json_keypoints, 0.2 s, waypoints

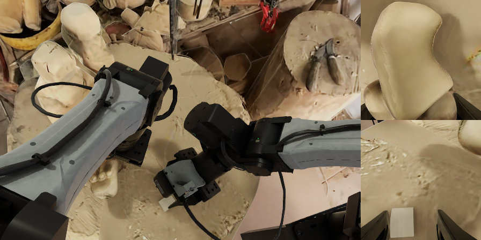R 168 33 39, -17 70 -70, 96 27 3, 44. L 282 119 48, 8 22 -97, -51 -83 -22, 63. Camera 86 119 615, 36 -25 -90, -29 -95 14
{"right": {"points": [188.5, -50.8, 122.5, 136.8, 24.1, 38.0, 198.9, 41.6, 40.2]}, "left": {"points": [272.9, 93.1, 165.1, 260.8, 84.5, 38.9, 303.6, 153.4, 57.6]}}

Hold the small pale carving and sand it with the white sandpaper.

{"right": {"points": [185.0, -49.0, 106.7, 129.8, 24.7, 23.3, 191.0, 43.8, 24.4]}, "left": {"points": [272.6, 93.1, 164.9, 271.1, 101.0, 43.3, 293.2, 136.7, 53.0]}}
